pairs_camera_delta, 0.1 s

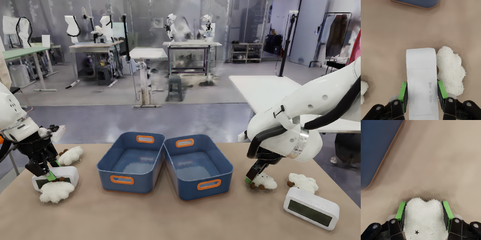R 269 210 813, -25 75 61, 70 -30 65, 56. L -439 184 765, 34 83 44, 14 42 -90, 47. Camera 554, 0 -91 -42

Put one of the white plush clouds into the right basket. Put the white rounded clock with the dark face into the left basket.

R: position x=-1 y=-25 z=-11 grip=-41 | L: rotation rx=-0.1 ry=+0.0 rz=+0.1 grip=-41
